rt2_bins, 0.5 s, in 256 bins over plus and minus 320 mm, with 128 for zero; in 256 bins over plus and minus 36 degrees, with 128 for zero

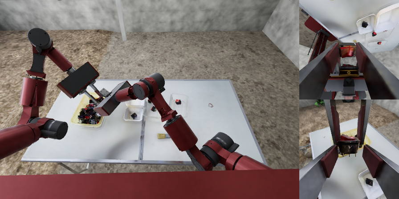R 507 219 229, 38 66 -65, 86 -51 -1, 46. L 519 245 242, -32 -55 -77, 87 -50 -1, 30. Base. Head 0 50. Camera 95 -3 748, 62 1 -78, -2 -100 -2

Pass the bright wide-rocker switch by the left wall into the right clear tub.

0 128 130 127 128 127 129 182 128 128 128 129 127 128 205 128 128 128 128 128
